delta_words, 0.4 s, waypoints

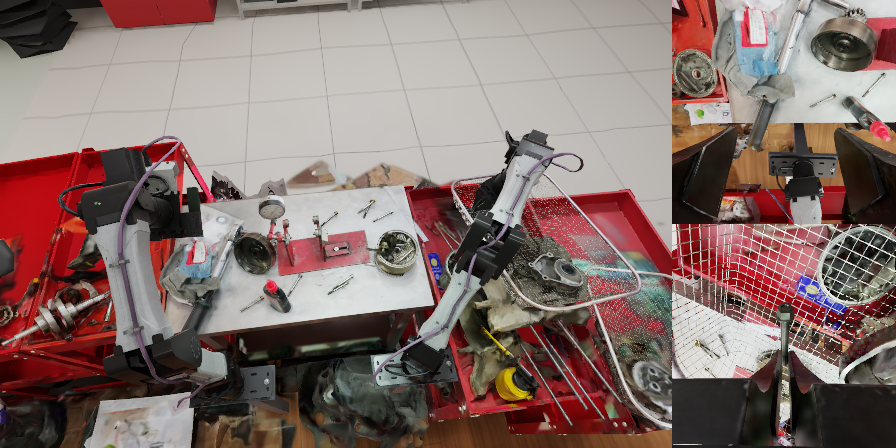R 375 827 545, -3 98 21, 48 20 -86, 5. L -362 666 380, -6 88 47, 100 2 10, 87. Camera 974, -2 86 51, 100 3 0

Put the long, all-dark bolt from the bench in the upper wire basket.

R right 12 down 10 away 8 tipaway 3 cw 1 tipright 3 close 5 L right 0
